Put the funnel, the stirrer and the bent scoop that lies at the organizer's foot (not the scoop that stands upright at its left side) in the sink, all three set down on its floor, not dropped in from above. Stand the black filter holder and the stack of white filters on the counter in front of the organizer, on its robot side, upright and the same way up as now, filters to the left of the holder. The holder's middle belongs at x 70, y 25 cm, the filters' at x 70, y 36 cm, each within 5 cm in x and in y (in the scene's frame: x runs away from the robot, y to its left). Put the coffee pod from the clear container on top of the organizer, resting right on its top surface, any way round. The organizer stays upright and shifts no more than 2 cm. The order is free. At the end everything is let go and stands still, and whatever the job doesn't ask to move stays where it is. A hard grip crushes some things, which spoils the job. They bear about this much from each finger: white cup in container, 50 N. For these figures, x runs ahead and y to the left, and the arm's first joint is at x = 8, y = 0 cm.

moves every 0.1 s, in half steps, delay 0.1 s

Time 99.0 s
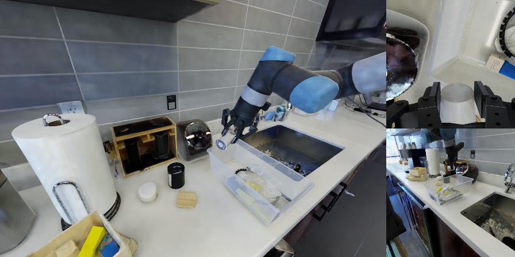C527 R539570369472594520570534437035

R448442483547452485490
R447442482547452485490
R447444482547452485490
R447444482547454485490
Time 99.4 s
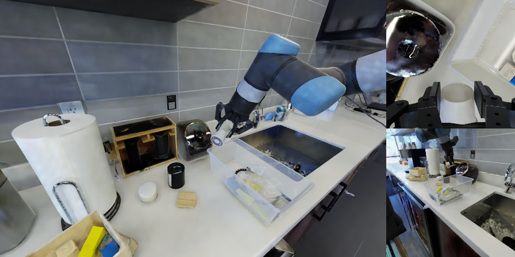C527 R533563367472590533582540460035

R447444482546454487490
R447442482546454487490
R448442481547452488490
R448442481548452487490
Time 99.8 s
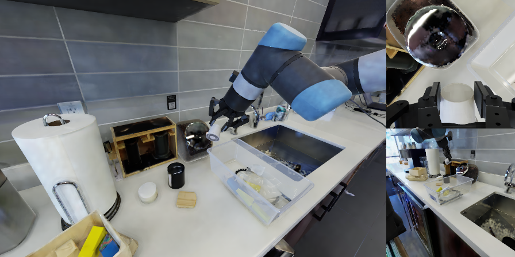C527 R527556365470585544590540484035

R448442481548452487490
R448442481547452485490
R448444481547454485490
R461458485536464488490
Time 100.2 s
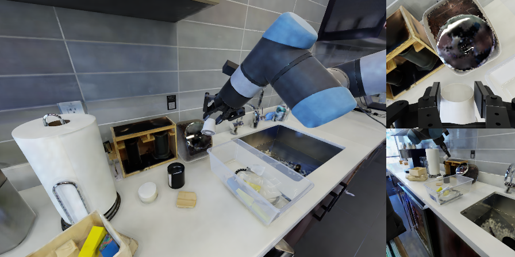C527 R520548363464577553593536511035

R473472490524476493490
R483486494513486496490
R492496497507494499490
R496502498
